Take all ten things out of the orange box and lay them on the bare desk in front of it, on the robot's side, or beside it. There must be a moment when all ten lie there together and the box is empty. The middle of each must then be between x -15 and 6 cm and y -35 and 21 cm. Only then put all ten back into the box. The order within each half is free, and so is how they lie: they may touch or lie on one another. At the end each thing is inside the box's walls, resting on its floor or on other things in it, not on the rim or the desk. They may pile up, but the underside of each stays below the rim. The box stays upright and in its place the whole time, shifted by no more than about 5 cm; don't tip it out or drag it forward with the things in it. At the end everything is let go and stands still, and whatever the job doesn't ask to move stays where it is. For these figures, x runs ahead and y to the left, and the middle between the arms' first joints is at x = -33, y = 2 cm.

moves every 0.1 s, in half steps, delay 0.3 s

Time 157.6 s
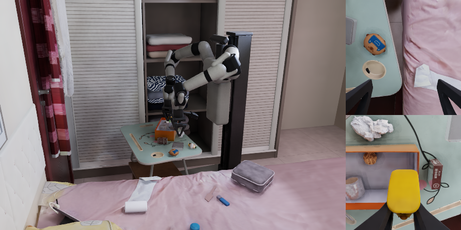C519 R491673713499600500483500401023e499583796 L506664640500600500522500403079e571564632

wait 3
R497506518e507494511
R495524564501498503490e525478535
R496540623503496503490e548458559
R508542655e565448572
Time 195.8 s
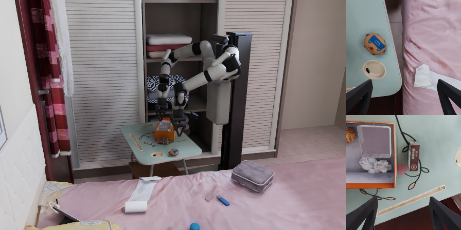C519 R481668704496600496490496401059e495581789 L506664640500600500522500403079e571564632

R499504508503502499492
R500502506503502499492
R500502504501502498493
hold
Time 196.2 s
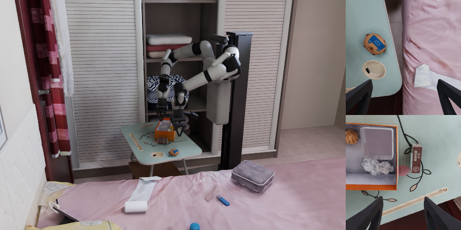C519 R481668705497600497490497401046e495581789 L506664640500600500522500403079e571564632

hold
hold
hold
R496530488e492526486
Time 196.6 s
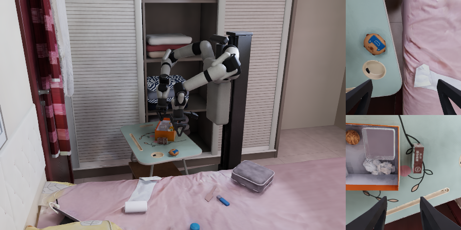C519 R481669705497600498489498401040e495582789 L506664640500600500522500403079e571564632

R497594463503500499500e480582456
R513646437501498496500e480628428
R539626436499496491500e492614437
R533556459498496495500e499558468
R509504478
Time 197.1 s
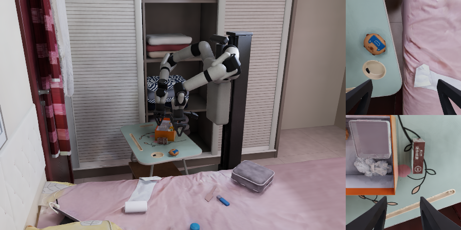C519 R478685701497600501487500401040e494591784 L506664640500600500522500403079e571564632

R492490486
R497494492
R496494494
R496496494
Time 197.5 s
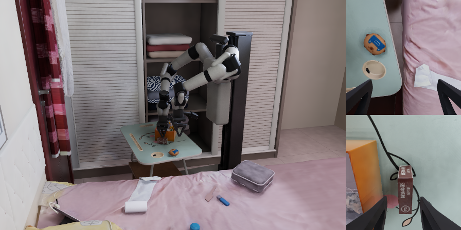C519 R483693697501600500489500401040e493602778 L506664640500600500522500403079e571564632

R498496495
hold
hold
hold
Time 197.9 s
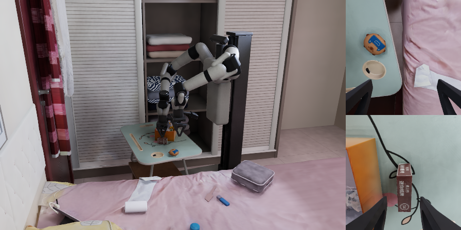C519 R483693697500600500489500401040e493602778 L506664640500600500522500403079e571564632

R498510499
R497522503
R499526504
R502532505
R506534500
R509536499
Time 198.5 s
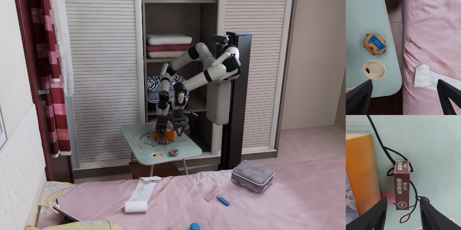C519 R481695697498600500488500401040e493603778 L506664640500600500522500403079e571564632

R508528501
R508520501
R508512501499500497460
R508508501499500497460
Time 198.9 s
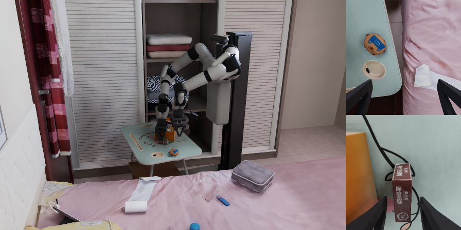C519 R481699697498600500488500401040e493606777 L506664640500600500522500403079e571564632

R506506502501500498476
R507508505501500498482
R507508505501500498482
R505506504501498498482
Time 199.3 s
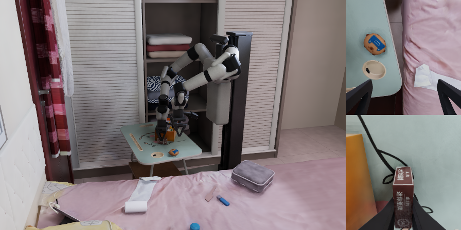C519 R481700696499600499488499401018e493606776 L506664640500600500522500403079e571564632

R505494504
R505480504
R502454501
R496434500
R492420514
R491412529
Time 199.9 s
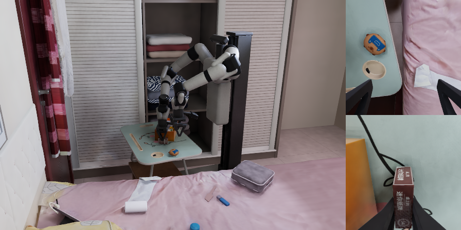C519 R483697696500600499490499401018e493604778 L506664640500600500522500403079e571564632

R493424557502506501490
R492436576501506503490
R491466557504506501490
R493488523
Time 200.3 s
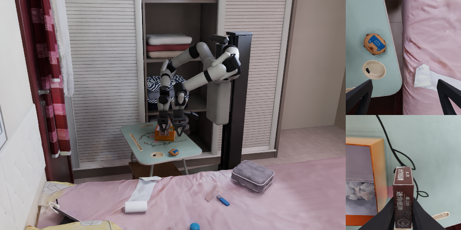C519 R484682700501600498490498400018e493595784 L506664640500600500522500403079e571564632

R498496499
hold
hold
hold
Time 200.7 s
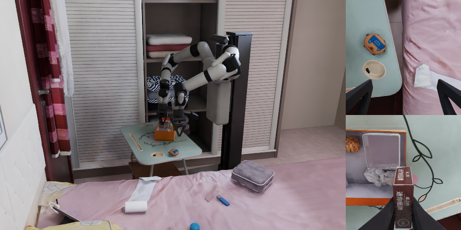C519 R483678708500600500487500401018e495589791 L506664640500600500522500403079e571564632

hold
R498516533e510494519
R499552604499500502490e530480556
R509576668e551466586
R513562657503506499490e550468572
R504522570e525484535
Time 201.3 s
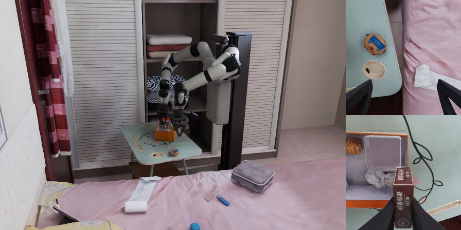C519 R483680711500600498489498401018e497588792 L506664640500600500522500403079e571564632

R496498505
R495494492
R500498496
R500498496
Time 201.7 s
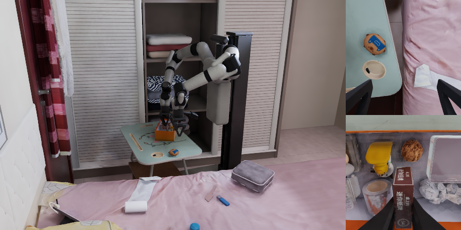C519 R485690735501600501485501401018e504584804 L506664640500600500522500403079e571564632

R500498496
hold
hold
hold
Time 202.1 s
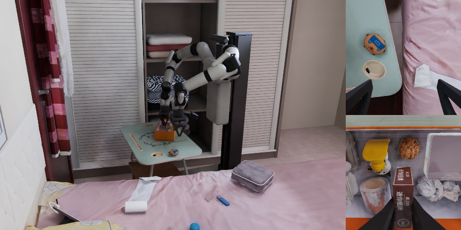C519 R485690734500600500486500401018e504584804 L506664640500600500522500403079e571564632

hold
R495510502
R490520505
R491522507
R496526505
R496528500
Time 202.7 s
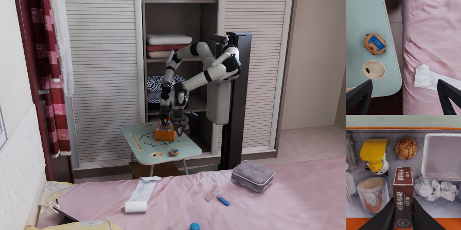C519 R484690734500600499487499401019e503584803 L506664640500600500522500403079e571564632

R495526502
R497526501
R496528500
R497524501
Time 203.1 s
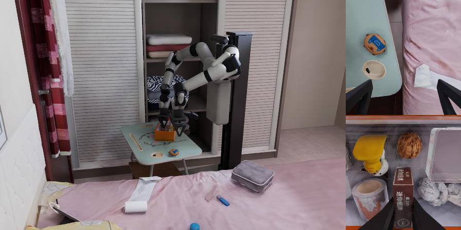C519 R483695735500600499486499401019e502587802 L506664640500600500522500403079e571564632

R497516501
R496512499
R497508501502500501514
R501506503502500501509
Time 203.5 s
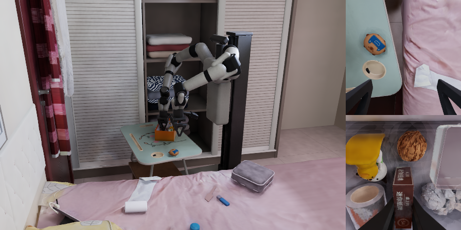C519 R482699735500600499487499401019e502590801 L506664640500600500522500403079e571564632

R501488503502500501507
R501468503
R499434504
R494412511
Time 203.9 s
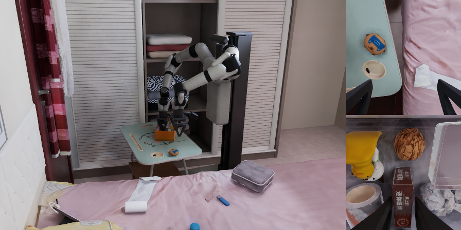C519 R482699734500600499487499401027e502589801 L506664640500600500522500403079e571564632

R490396520
R488390527
R470406561
R460424588
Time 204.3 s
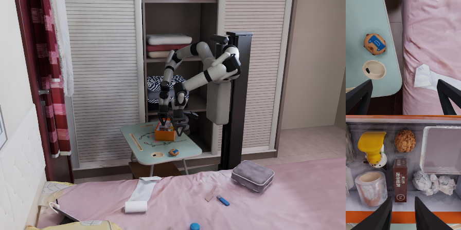C519 R483683734500600498488499401027e506580805 L506664640500600500522500403079e571564632

R458436606502506501500
R459436602500506500500
R468458563501506503500
R487486523
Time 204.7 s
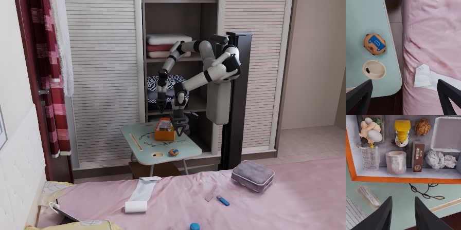C519 R478667748501600499490499401027e515568812 L506664640500600500522500403079e571564632

hold
R503502499
hold
hold
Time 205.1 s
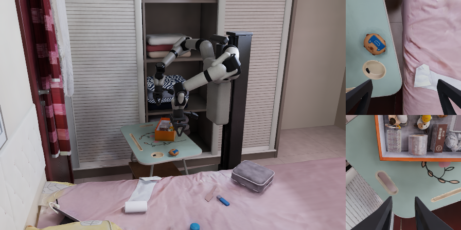C519 R473661756498600500487499401027e521563815 L506664640500600500522500403079e571564632

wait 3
L488544515e473524498
L466638556499500497500e426584498
L463716610e393638506
L489694624505504493500e413632514
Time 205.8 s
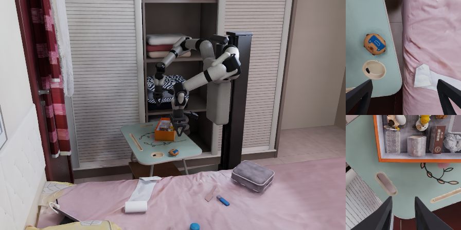C519 R474661756499600499487499401027e521563815 L505664640499600500523500403079e569567632

L504592574506506496500e462566511
L498516510
L487494478496498505500
L492496488
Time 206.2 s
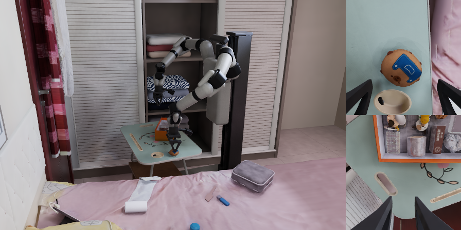C519 R474661756499600499487499401027e521563815 L502699661503600503520503402079e554586633

L496498494
L497498497
L495498496
L496498499
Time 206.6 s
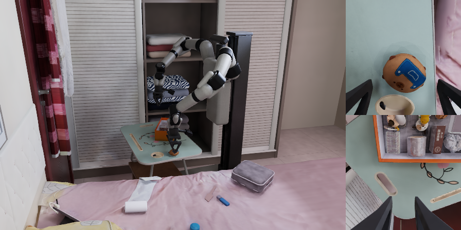C519 R474661756499600499487499401027e521563815 L501698658501600501521501402079e554587633

hold
hold
hold
hold
L506510502
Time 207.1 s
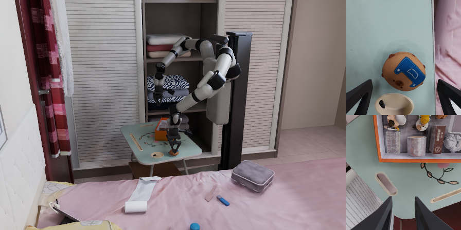C519 R474661756499600500487499401027e521563815 L500698658500600501521501402079e554587633

L512518507
L512532507
L514546508
L512538507
L509524510
L504512506501500498460
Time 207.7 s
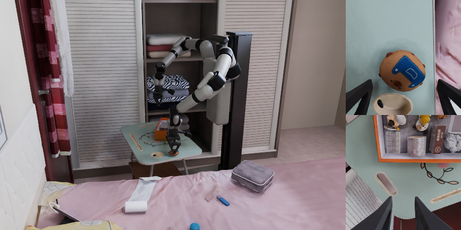C519 R474661756499600500487499401027e521563815 L500702657499600500522500402079e554588633

L505508504501500498460
L506506507501500498460
L507506505501500498460
L506506507501500498460
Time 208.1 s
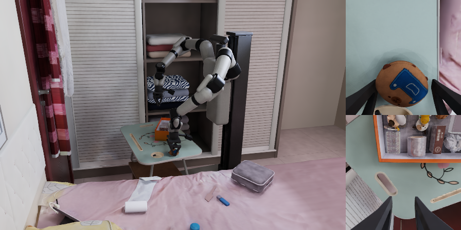C519 R474661756499600500487499401027e521563815 L500704657499600500522500402055e553591634

L506506507501500498460
L504490506
L503474503
L502446507
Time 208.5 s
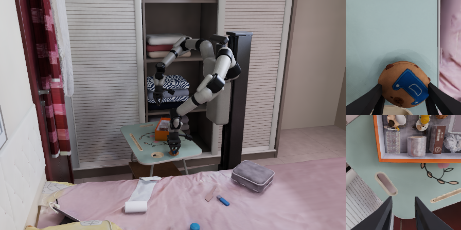C519 R474661756499600500487499401027e521563815 L500704658499600500522500402045e553591634

L498422506
L491418535498510499490
L490422560498518499490
L488428581500520500490
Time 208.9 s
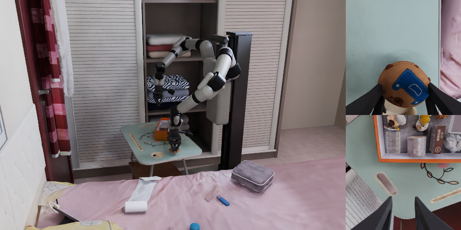C519 R474661756499600500487499401027e521563815 L501698660500600501522501402045e554587633

L487428585500520500490
L492456548500512500490
L498484516
L501498496
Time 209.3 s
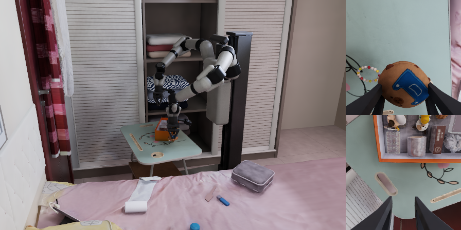C519 R474661756499600500487499401027e521563815 L499683672500600501512501401045e553579634

L501498496
L501500496
L503500497
L501500496
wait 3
L498500516500502500490
L496500533500504500490
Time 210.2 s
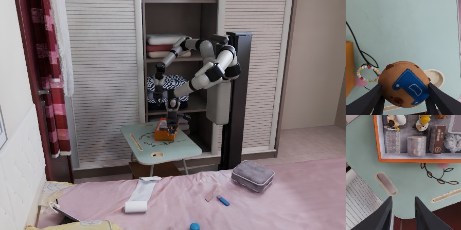C519 R474661756499600500487499401027e521563815 L498679677500600501508501400045e551577636

L491498558500508500490
L489498575500512500490
L492500567502510501490
L492500567502510501490
L491502574502510501490
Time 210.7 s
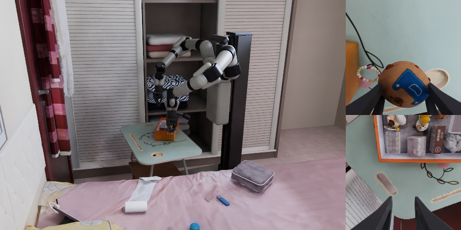C519 R474661756499600500487499401027e521563815 L496679684501600499504499400045e548578638

L489500586502512501490
L494500555502508501490
L491500552502506501490
L489502562502508501490
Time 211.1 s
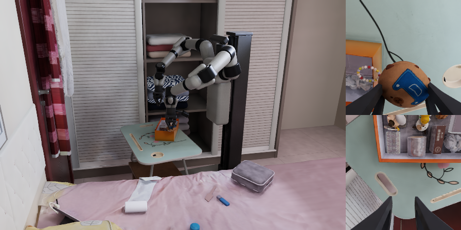C519 R474661756499600500487499401027e521563815 L496680697501600499497499400045e542581642

L487500585504512501490
L493498559502508501490
L492514548502506501490
L488530553500506500490
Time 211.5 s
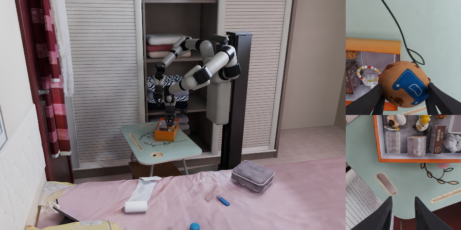C519 R474661756499600500487499401027e521563815 L494680708501600500490500400045e536584647

L493522547502506501490
L498522529
L496532505
L499538504
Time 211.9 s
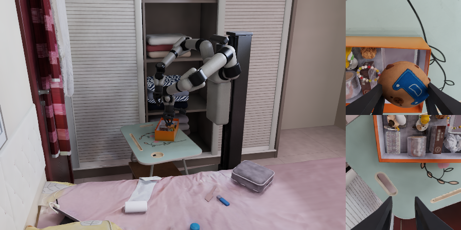C519 R474661756499600500487499401027e521563815 L493683716502600500488500401045e532588652

L502532511
L501530509
L497530507
L500532506
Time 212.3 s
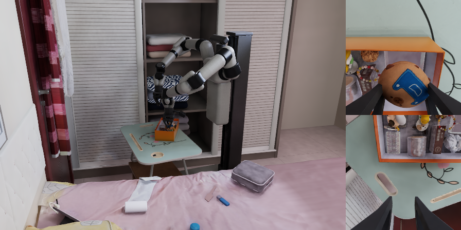C519 R474661756499600500487499401027e521563815 L492689717501600500487500401045e530593654

L501532509
L501524509
L499516508
L497506507501502503516
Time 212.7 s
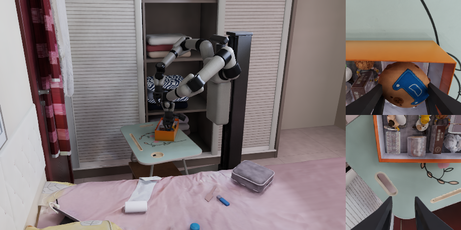C519 R474661756499600500487499401027e521563815 L492694717501600500487500401045e530596655

L497502507501502503516
L499488508502500501514
L499474508
L500450506
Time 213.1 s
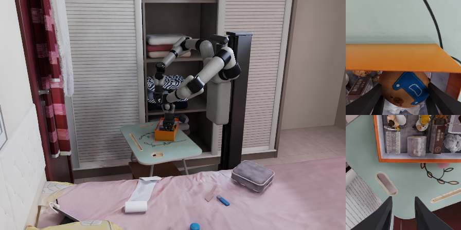C519 R474661756499600500487499401027e521563815 L492697717501600500487500401051e530598656

L495432502
L491412501
L494402500
L496438500
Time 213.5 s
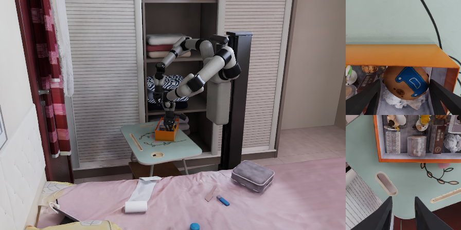C519 R474661756499600500487499401027e521563815 L493689718502600501487501401059e530593654

L494478498
hold
L504502500
hold
